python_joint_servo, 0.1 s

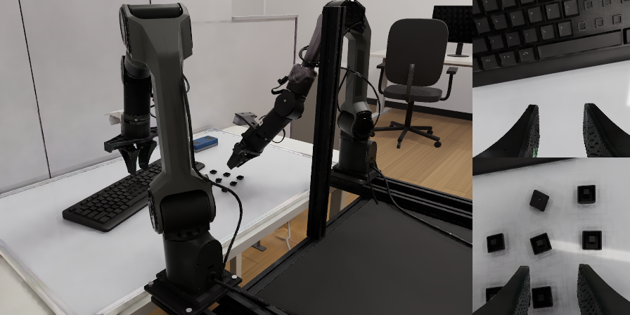R joints 54 94 -24 56 -24 -15, 245 -98 68, 59 28 -76, 20 -96 -19, 30. L joints -27 97 -65 7 57 -36, 307 177 126, 9 3 -100, 9 -100 -2, 27. Camera -427 667 480, 61 -70 -36, -75 -66 0
right.servo_j([0.939, 1.635, -0.417, 0.974, -0.411, -0.257])
right.gripper.move(0.030)
left.servo_j([-0.470, 1.687, -1.134, 0.119, 0.990, -0.624])
left.gripper.move(0.027)

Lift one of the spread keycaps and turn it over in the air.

right.servo_j([1.019, 1.661, -0.379, 1.096, -0.575, -0.324])
right.gripper.move(0.031)
left.servo_j([-0.491, 1.817, -1.246, 0.153, 0.963, -0.740])
